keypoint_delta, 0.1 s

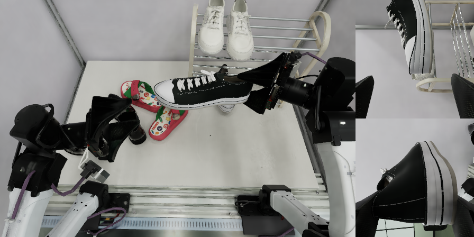R 161 406 335, -84 11 53, 11 99 -4, 73. L -116 422 259, 99 -2 12, 3 100 0, 86. Camera 861, 0 86 51, 100 1 0

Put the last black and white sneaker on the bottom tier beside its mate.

R496498504492537474480455477 L500500500500505500500496500
